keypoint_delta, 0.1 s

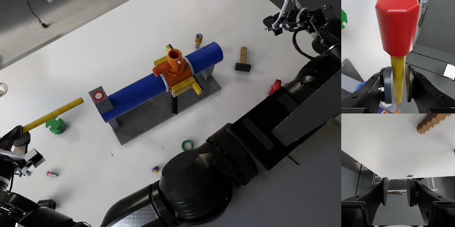R 369 695 651, -35 64 69, -89 -1 -45, 35. L -386 597 187, 2 33 94, -20 -92 33, 16. Camera 852, 0 93 37, 100 0 0

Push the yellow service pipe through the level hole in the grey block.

R500500500 L505505500503514495497487505
